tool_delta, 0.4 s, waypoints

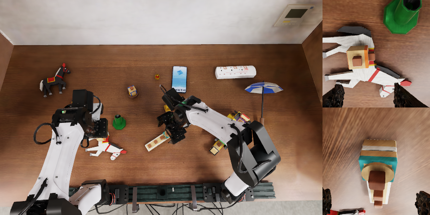R 29 806 225, -36 92 -15, 53 7 -84, 78. L -233 735 210, 0 99 13, 100 -1 6, 50. Camera 860, 1 92 39, 100 -1 0

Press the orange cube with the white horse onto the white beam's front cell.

R501504540492501500483 L500500500500500500501
